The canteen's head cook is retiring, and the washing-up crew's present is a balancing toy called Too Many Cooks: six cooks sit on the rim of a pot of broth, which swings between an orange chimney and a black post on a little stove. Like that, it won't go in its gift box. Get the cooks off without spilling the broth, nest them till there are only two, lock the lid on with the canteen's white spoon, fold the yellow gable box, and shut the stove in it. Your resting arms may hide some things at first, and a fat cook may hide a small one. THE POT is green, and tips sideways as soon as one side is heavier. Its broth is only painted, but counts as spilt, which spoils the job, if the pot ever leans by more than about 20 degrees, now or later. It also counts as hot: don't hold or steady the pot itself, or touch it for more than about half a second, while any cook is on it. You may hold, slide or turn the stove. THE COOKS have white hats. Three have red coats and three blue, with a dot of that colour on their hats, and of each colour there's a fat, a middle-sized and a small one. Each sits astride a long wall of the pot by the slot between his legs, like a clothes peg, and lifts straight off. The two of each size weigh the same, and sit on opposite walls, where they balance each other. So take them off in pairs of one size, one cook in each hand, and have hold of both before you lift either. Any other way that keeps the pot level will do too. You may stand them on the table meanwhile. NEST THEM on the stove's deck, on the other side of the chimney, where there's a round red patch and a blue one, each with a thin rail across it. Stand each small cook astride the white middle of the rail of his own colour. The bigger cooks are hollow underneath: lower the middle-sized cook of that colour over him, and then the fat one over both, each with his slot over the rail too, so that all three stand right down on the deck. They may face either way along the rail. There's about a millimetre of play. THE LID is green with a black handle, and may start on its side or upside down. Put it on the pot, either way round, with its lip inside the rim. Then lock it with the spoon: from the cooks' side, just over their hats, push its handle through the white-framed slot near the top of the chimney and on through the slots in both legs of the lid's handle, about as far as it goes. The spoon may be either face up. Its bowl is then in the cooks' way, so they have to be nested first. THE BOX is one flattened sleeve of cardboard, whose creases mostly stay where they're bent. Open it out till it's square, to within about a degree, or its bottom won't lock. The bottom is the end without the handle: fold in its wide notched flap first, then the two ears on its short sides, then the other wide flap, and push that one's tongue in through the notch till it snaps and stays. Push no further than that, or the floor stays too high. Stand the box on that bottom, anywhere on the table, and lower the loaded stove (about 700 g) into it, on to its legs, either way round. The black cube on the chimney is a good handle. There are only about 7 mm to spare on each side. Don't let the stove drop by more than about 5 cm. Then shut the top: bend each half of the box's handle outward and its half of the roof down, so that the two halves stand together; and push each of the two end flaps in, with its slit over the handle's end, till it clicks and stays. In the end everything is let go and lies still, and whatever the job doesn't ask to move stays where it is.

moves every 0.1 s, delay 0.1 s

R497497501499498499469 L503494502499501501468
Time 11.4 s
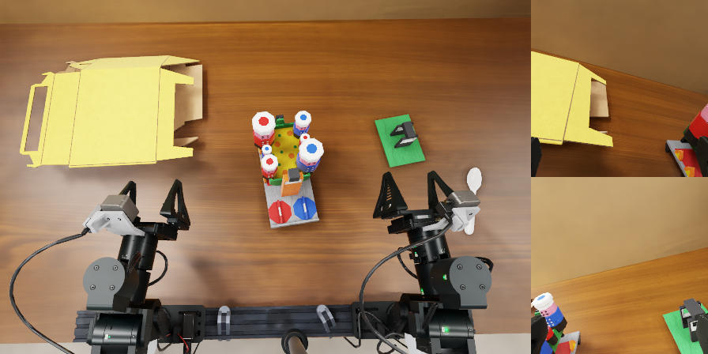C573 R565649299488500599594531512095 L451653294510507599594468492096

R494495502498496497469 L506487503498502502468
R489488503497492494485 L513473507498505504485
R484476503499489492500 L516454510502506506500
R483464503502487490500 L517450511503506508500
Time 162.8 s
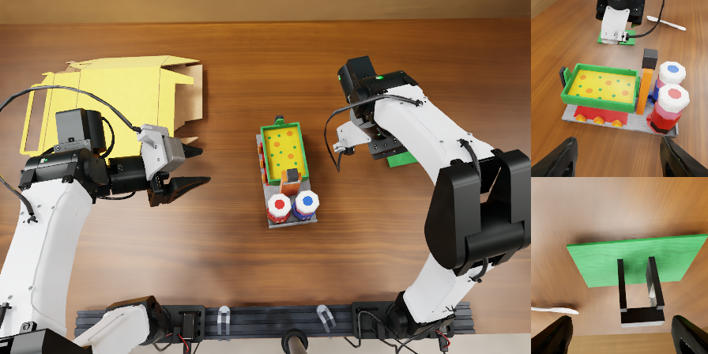C573 R573680329554583514485493599064 L475645300588540526529499404052

R512495511498496489500
R512494512498496489500
R512494512498496489500
R510493511499497491500
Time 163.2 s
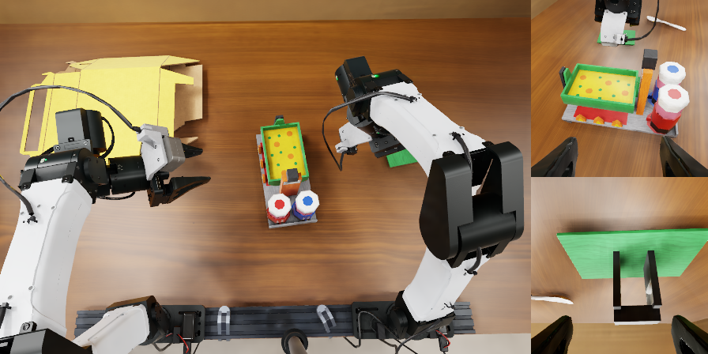C573 R575681331561578514481498598064 L475645300588540526529499404052

R508493508500497494500
R506492507500498496500
R505492506500498496500
R505493506500499496500
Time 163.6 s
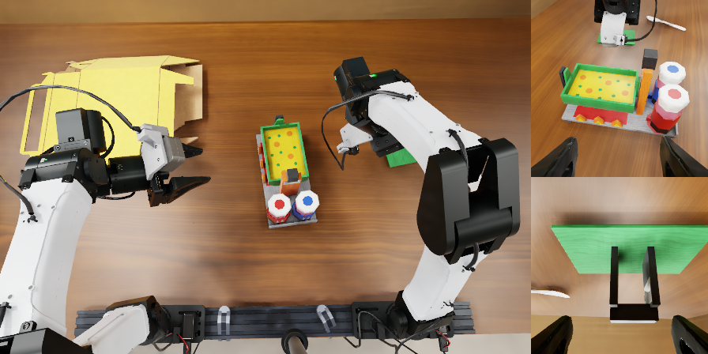C573 R576681331563577514480499598064 L475645300588540526529498404052

R505493506500499497500
R504495505
R503497502
R503499501
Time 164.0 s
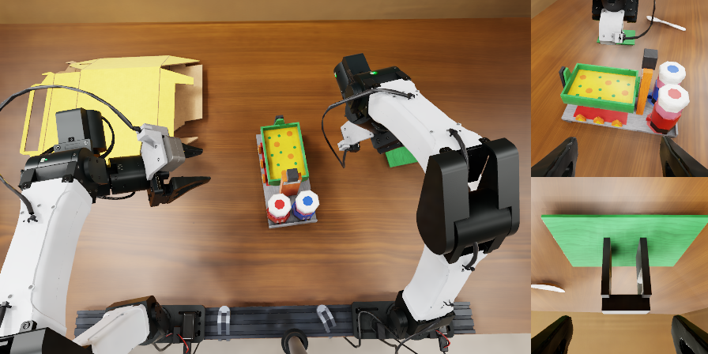C573 R576679333564575515479498598064 L475645300588540526529498404052

hold
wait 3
R507506496499501499500
R514512493498502499500
R514513491497502499500
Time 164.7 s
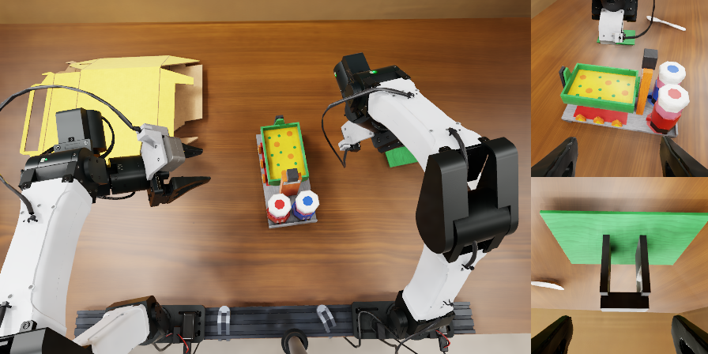C573 R577679334564575515478499598064 L475645300588540526529498404052

R517516492496502499500
R516516495497501499500
R516517495497501499500
R514517495497500499500
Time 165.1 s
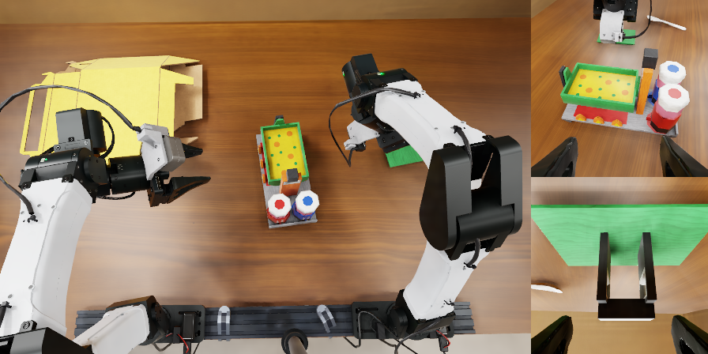C573 R581682334565575514480498598064 L475645300588540526529498404052

R511514497
R509513497497499499500
R508511495497499499500
R507511496
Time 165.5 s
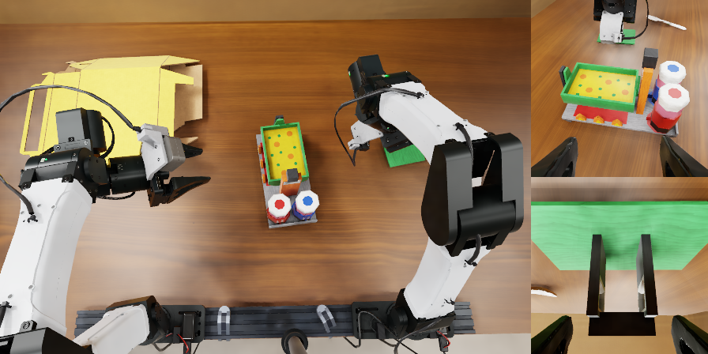C573 R584684336565575515479498598064 L475645300588540526529498404052

R507512497498499500500
R507512498
R506511495
R505510492497500500500
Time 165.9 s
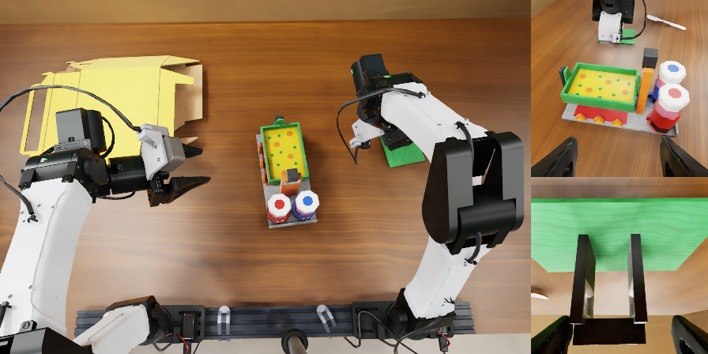C573 R585685338565574517478497598064 L475645300588540526529498404052

R504510492
R504509492
R504508492
R504508492
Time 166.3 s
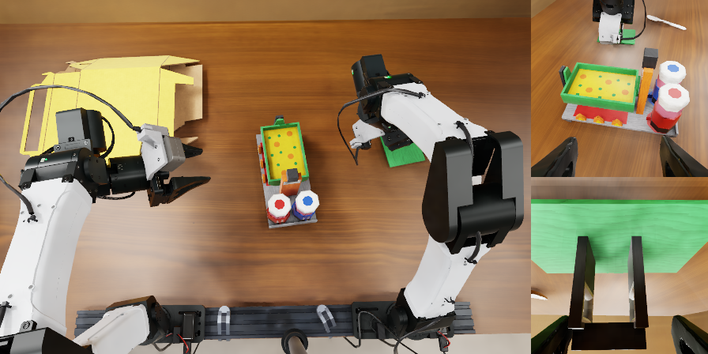C573 R585686337565574516478498597064 L475645300588540526529498404052

R503506494
R501503496
R500502498
hold
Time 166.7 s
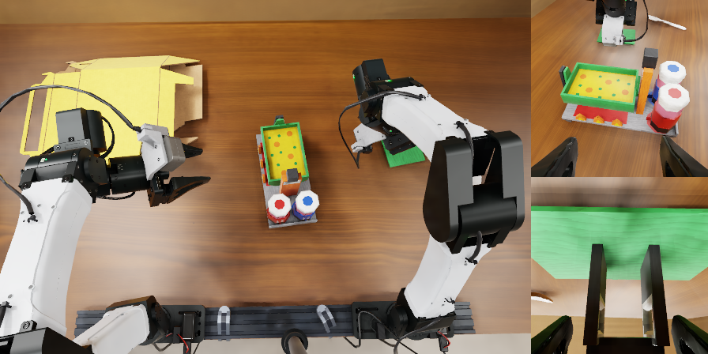C573 R586687336565575515478500598064 L475645300588540526529498404052

hold
hold
hold
R499499500500500500464
R499499500500500500464
